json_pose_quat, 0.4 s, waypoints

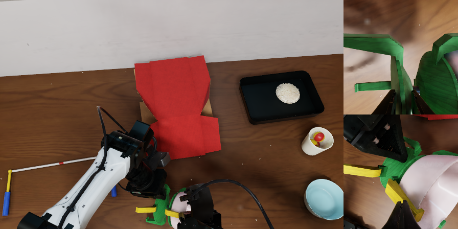R 162 -22 193, 50 42 -76, 22 -91 -35, 0. L 231 27 120, -32 -43 -84, -24 -82 51, 14. Camera 69 3 896, 47 -3 -88, -8 -100 -1
{"right": {"position": [0.162, -0.022, 0.193], "rotation": [0.206, -0.936, -0.057, -0.281], "gripper": 0.000}, "left": {"position": [0.231, 0.027, 0.120], "rotation": [0.250, 0.946, -0.161, -0.128], "gripper": 0.014}}

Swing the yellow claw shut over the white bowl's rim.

{"right": {"position": [0.159, -0.064, 0.219], "rotation": [0.203, -0.943, -0.009, -0.263], "gripper": 0.032}, "left": {"position": [0.229, 0.029, 0.114], "rotation": [0.253, 0.957, -0.046, -0.131], "gripper": 0.000}}
